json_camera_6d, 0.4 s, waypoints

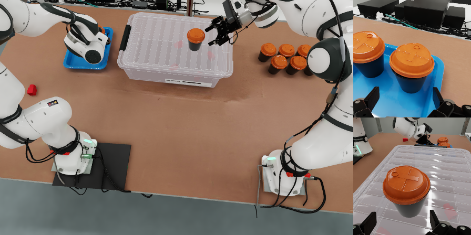R 157 -413 1022, -82 31 49, -13 -92 36, 89. L -482 -471 1209, -25 -54 81, 95 -28 11, 89. Camera 1038, 1 -37 -93
{"right": {"position": [0.157, -0.413, 1.022], "rotation": [-0.563, -0.235, -0.792, -0.127, -0.923, 0.364], "gripper": 0.089}, "left": {"position": [-0.482, -0.471, 1.209], "rotation": [-0.166, -0.797, -0.581, 0.953, -0.281, 0.112], "gripper": 0.089}}

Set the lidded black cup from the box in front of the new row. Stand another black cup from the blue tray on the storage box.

{"right": {"position": [0.137, -0.414, 1.030], "rotation": [-0.566, -0.246, -0.787, -0.105, -0.925, 0.364], "gripper": 0.089}, "left": {"position": [-0.483, -0.488, 1.240], "rotation": [-0.165, -0.813, -0.559, 0.955, -0.273, 0.115], "gripper": 0.089}}
